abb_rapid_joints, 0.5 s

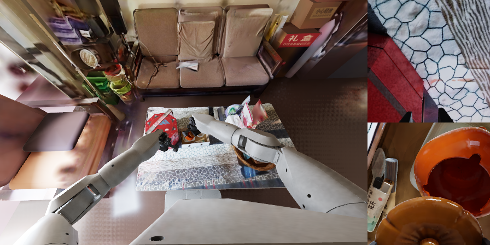R joints -48 -12 85 46 26 -6 59, 595 -14 137, -1 1 -100, 84 55 0, 64. L joints 17 42 -51 -94 -46 16 74, 443 203 210, 0 1 -100, -91 41 0, 17. Torso joints -313. Base. Camera 158 59 1035, 52 1 -86, -1 -100 -2
T_ROB_R: MoveAbsJ [-47.9,-11.9,84.9,46.4,25.8,-6.5,59.4], vmax, fine, tool0;
T_ROB_R: g_MoveTo 63.9;
T_ROB_L: MoveAbsJ [16.9,41.9,-50.8,-94.3,-46.0,15.9,74.4], vmax, fine, tool0;
T_ROB_L: g_MoveTo 17.1;
Set_torso [-312.6];
Set_base [0.0,0.0,0.0];

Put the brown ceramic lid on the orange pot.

T_ROB_R: MoveAbsJ [-48.0,-7.5,85.2,39.4,26.1,-4.0,58.2], vmax, fine, tool0;
T_ROB_R: g_MoveTo 57.4;
T_ROB_L: g_MoveTo 18.3;
